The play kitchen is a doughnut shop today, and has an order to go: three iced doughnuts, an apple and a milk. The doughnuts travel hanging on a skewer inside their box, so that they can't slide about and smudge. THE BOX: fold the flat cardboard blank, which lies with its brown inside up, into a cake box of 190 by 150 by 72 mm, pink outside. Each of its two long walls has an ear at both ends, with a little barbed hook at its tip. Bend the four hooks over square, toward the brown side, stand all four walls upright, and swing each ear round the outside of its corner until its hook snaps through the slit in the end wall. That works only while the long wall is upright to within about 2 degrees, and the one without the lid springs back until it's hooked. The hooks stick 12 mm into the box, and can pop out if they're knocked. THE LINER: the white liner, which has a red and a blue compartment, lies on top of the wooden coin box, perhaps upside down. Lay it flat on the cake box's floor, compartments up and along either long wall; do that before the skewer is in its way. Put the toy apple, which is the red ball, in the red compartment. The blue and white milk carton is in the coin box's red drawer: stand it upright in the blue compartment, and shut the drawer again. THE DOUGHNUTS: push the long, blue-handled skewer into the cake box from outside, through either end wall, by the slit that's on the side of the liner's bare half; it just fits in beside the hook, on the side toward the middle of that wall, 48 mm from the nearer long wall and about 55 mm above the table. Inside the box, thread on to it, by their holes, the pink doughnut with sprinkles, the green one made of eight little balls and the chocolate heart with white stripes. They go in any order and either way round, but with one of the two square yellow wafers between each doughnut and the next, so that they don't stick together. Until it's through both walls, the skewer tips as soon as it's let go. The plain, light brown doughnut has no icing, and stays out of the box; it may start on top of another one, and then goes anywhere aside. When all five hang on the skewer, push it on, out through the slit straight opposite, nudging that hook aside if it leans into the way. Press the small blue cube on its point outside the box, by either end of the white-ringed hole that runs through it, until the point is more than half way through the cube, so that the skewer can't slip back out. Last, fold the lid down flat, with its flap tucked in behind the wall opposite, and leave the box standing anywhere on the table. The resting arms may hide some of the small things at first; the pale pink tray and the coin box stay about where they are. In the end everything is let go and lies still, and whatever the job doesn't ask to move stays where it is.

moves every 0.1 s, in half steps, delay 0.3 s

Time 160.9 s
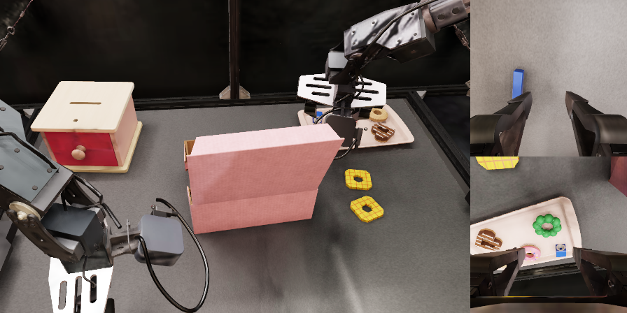C543 R547617404509590543598500481062 L457620305503600502479499598039

L499516479500506502500
L496524493
L496528493
L491522496
L486520497
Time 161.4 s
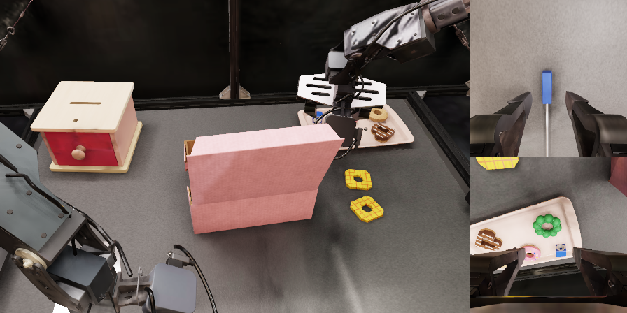C543 R547617404509590543598500481062 L460623295502600500492500600039

L484520498
L484522498
L484522498
L484520498
L482520500
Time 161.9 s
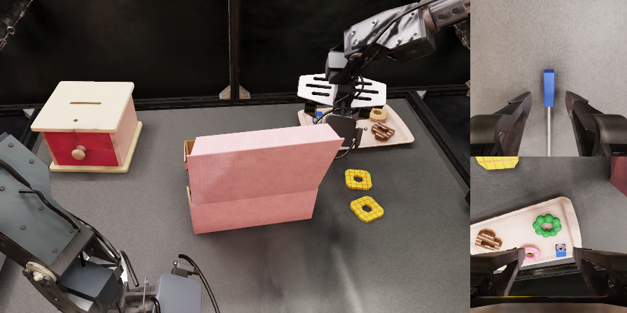C543 R547617404509590543598500481062 L461627295503600500492501600039

L484514498
L484508498
L484504498
L484504498
L484504498
